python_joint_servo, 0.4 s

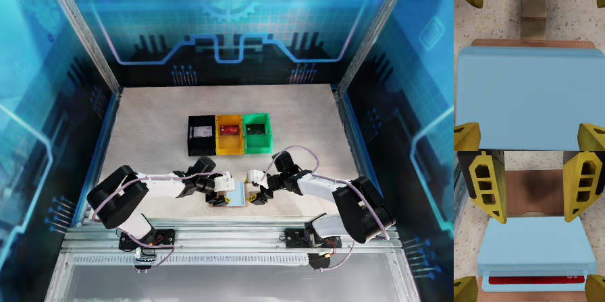R joints 27 78 24 -3 -50 -48, 171 -74 57, -4 84 -54, 100 3 -3, 65. L joints -47 90 32 5 28 31, 173 7 28, 2 -70 -71, -100 -3 0, 59. Camera -166 0 942, 50 1 -86, 0 -100 -1
right.servo_j([0.479, 1.362, 0.416, -0.052, -0.865, -0.833])
right.gripper.move(0.065)
left.servo_j([-0.816, 1.565, 0.560, 0.081, 0.488, 0.546])
left.gripper.move(0.059)

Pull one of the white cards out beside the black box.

right.servo_j([0.480, 1.375, 0.415, -0.048, -0.866, -0.829])
right.gripper.move(0.066)
left.servo_j([-0.807, 1.566, 0.522, 0.013, 0.484, 0.549])
left.gripper.move(0.060)
